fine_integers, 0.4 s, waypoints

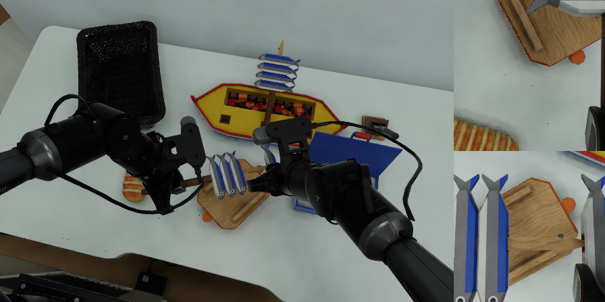R 328 -62 196, 27 24 -93, 45 -89 -10, 19. L 268 112 204, 3 -31 -95, -88 -46 13, 14. Camera 116 -16 823, 36 8 -93, 23 -97 0
32843,-6179,19583,-28522,-6575,-4759,1895,26844,11169,20447,24698,-14618,2697,1354

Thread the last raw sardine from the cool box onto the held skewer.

31874,-3997,19819,-28494,-6592,-4773,780,26830,11210,20445,24698,-14616,2697,0
